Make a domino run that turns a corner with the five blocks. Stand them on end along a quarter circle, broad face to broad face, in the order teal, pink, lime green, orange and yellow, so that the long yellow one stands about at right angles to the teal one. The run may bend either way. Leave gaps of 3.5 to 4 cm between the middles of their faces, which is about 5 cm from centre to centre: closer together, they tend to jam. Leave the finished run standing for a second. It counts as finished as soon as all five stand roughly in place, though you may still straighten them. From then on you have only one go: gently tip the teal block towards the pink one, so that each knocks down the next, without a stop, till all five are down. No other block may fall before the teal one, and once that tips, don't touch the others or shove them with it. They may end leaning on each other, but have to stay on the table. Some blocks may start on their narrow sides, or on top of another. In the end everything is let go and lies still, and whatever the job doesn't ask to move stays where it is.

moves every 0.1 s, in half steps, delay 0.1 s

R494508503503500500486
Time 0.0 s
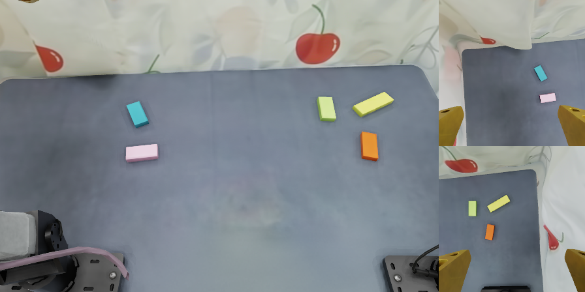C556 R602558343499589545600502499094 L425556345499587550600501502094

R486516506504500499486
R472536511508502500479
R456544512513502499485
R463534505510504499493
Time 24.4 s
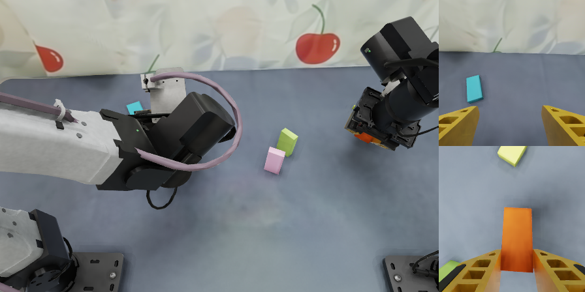C556 R567617338500595532587515453029 L476609344487545589599499516062

R469480514486510523490 L439516532493484499500
R466480517483512525490 L425520540492480500500
R470482515487510521490 L443522528491486503500
R467482515484512524490 L445532526490484504500
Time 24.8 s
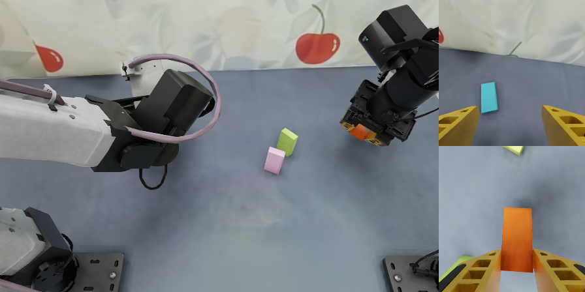C556 R564617339494597523583518446029 L466610351477547585596497528062

R463480514479514527490 L440538531489480503500
R463482517483514525490 L445532529490480501500
R459482518479516530490 L464524524494482500500
R456482515474518534490 L483516523497484497500
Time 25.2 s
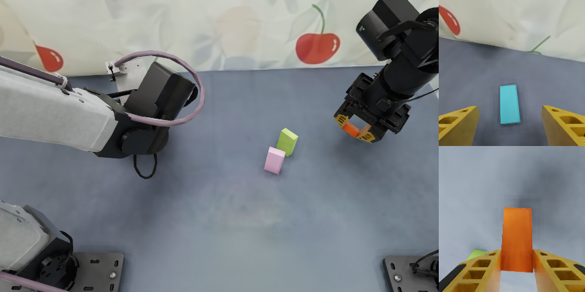C556 R561616340487598513577518439029 L457617355466551579592502539062

R452482519471520537490 L491508517499488496500
R448482518470522538490 L493500510501490496500
R448484515467522538490 L494494506503494497500
R448486515466522539490 L494494506
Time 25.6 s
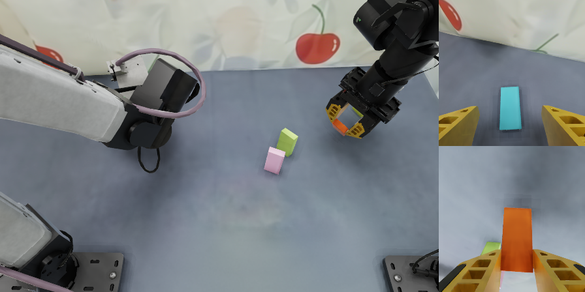C556 R556616342475597500567517428029 L456619357463553576590502543062

R448486515466522539490 L493496504
R446486517466524539490 L493496504
R449486517470522538490 L494496503
R453488515473520535490 L496496501
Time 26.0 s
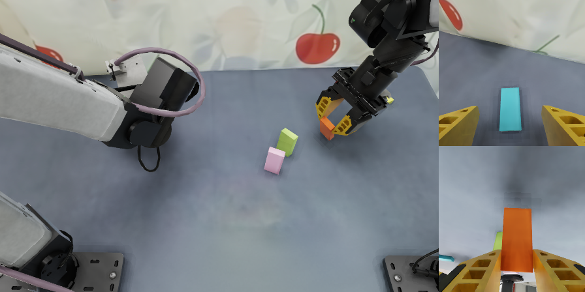C556 R550617343460590486555512417029 L456618357462553576590501544062

R460486514476518532490 L496496501
R469484511484512524490 L497498500
R473486513484512524490
R474490514481514527490
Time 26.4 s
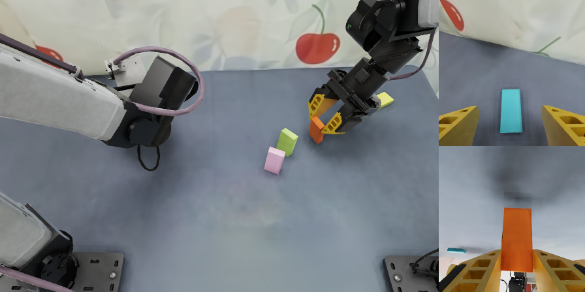C556 R546618343449583480547508412029 L455618357462552576589501545062

R476494515479516527490
R479494513479514527490
R480488514483514525490
R483484514489510520490
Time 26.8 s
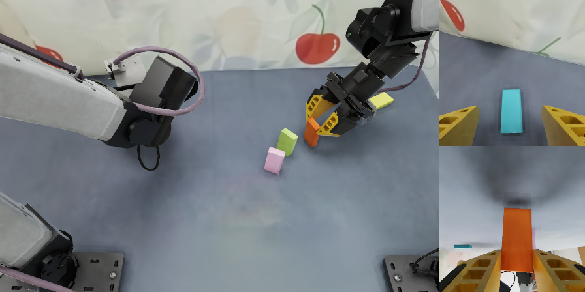C556 R545620343440576475540502408029 L455618357461552576589501545062

R486482514493506516490
R487484513497504511490
R489486514499502510490
R490486513499502510490
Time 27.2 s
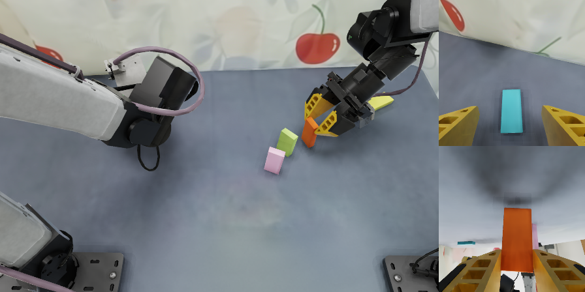C556 R544620343437573474538499407029 L455618357461552576589501545062

R491486514500502508490
R493490510500502508490
R496494507
R497498503
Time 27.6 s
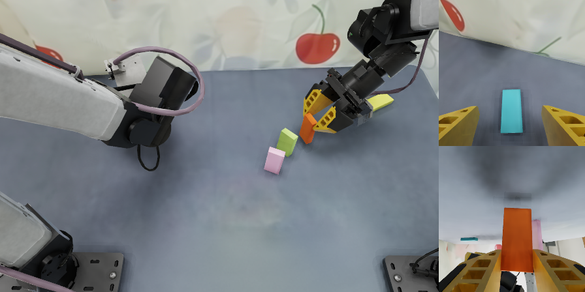C556 R543618345434571474537500407029 L455618357461552576589501545062

hold
hold
hold
hold
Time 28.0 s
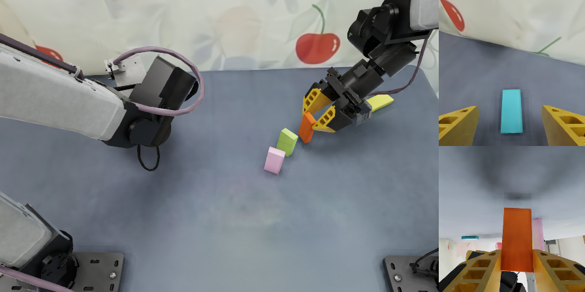C556 R543618345433570474536501407029 L455618357461552576589501545062

R501506499504498501490 L499516499
R504514496507498501490 L497534494
R504518496507498501490 L494550491
R503520492504498501490 L489564483493500504500
R503516492 L489558483493500504500
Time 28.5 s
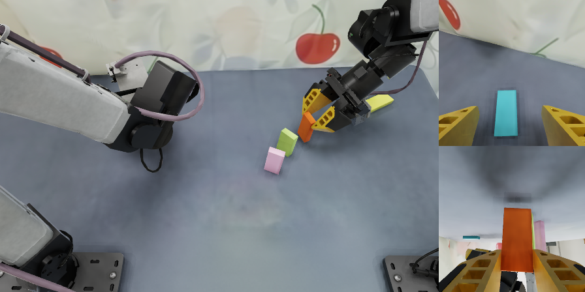C556 R543619346433570476536504407029 L456621358462551577589498545062

R503514492 L490542487
R503514489 L492536489
R503516489 L493534490
R503516489 L493538490
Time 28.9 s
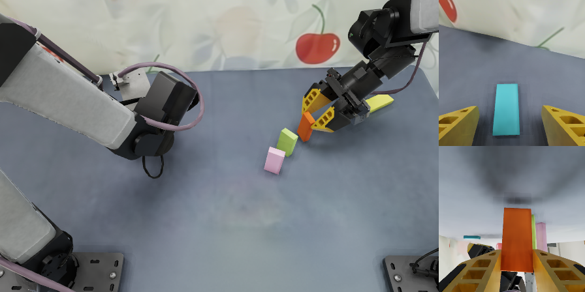C556 R543620347432570477537505407028 L456625358462551577589498545062

R503518489499498501490 L492538489494500503500
R503516489 L490532487494500503500
R504514487 L492530489
R503514486 L493530490
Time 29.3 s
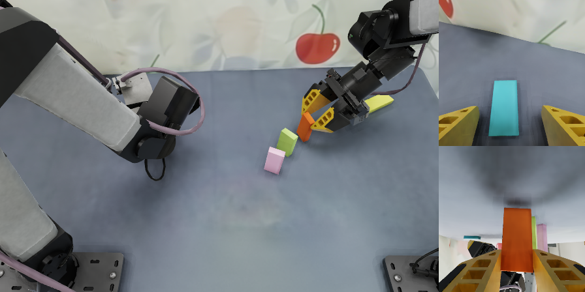C556 R543620347432570478537506407028 L456628358462551577589498545062

R502514487 L492528489
R501510490 L492522489
R500504494 L492518489
L492518489
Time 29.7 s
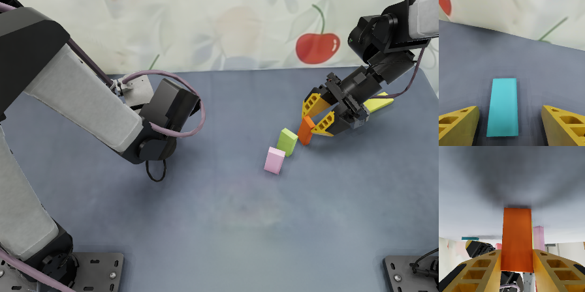C556 R543622346432569477537505407028 L456629358462551577589499545062

L492518489
L492518489
L492516489
L496510493
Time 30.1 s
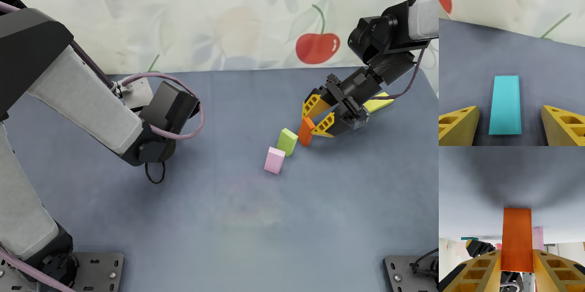C556 R544622345432569476537505407028 L455630358462552576589500545062

L500504497
L500502500
hold
R500500500500500500534 L500502500500500500460
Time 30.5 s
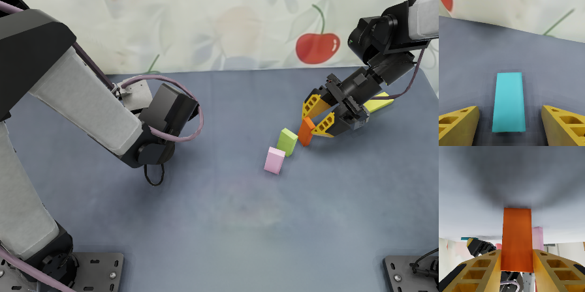C556 R544622345432569476537505407028 L455631357461552576589500545062

R500500500500500500534 L500502500500500500460
R500500500500500500526 L500502500500500500460
L500500500500500500472
L499500499500500500473
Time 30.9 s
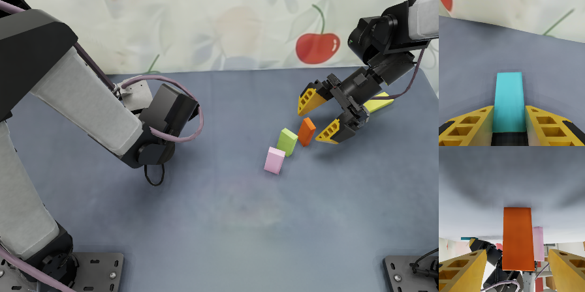C556 R544622345432569476537505407061 L455631357462552576589500545029

L499500499500500500473
R506482509503500500500 L504482504501500499490
R510466518507502501500 L508462511504500496490
R517448523508502500500 L521446504506502494490
R521432530511502500500 L535432499507504493490
R524432530517500494500 L545430497509508494490
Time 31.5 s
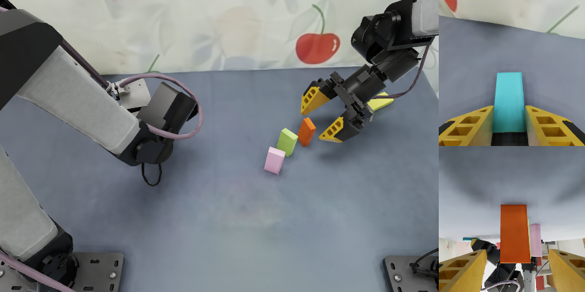C556 R545620345432569475537502407061 L454630355460554574589504545029

R525436531523498489500 L552434496507512499490
R529450530526498475500 L545446492501518510490
R535462530527498462500 L541450488496524518490
R542474529527498454500 L540452486493530524490
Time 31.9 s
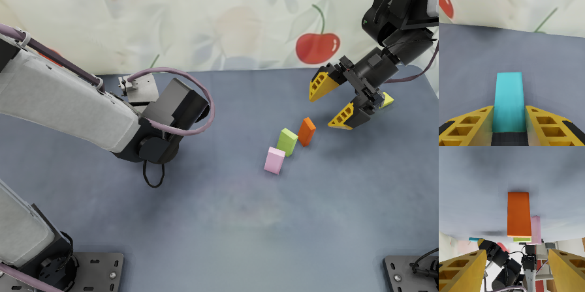C556 R548613348436574478538506407061 L459625351464556574592509538029

R546478530526500449500 L541452488490534527490
R545484529524500448500 L544454488490536530490
R545484529526500446500 L545456486488538528490
R548484531527500445500 L545458486488540528490
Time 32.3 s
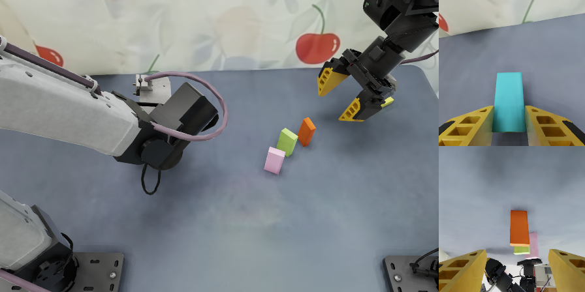C556 R554613351454587485541506409061 L462623346467559574594528521029

R553484534529502446500 L545460486488540528490
R556480540530504445500 L550460485488540528490
R558478541533504445500 L552458482487542527490
R555476544533502445500 L554456483489542525490
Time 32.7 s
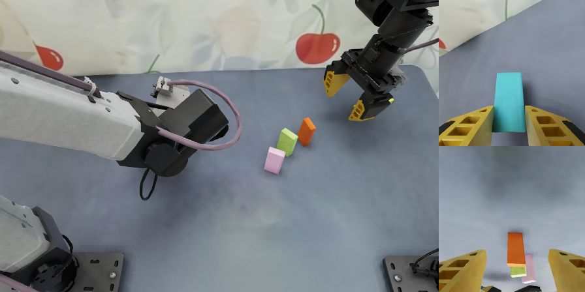C556 R559614353476597491544502410061 L466621342470561573589546499029

R555474547534502447500 L555456485490542524490
R555474547534504447500 L555458482490542524490
R555474547536504445500 L554460481490542524490
R556476546536504445500 L554460481490542524490
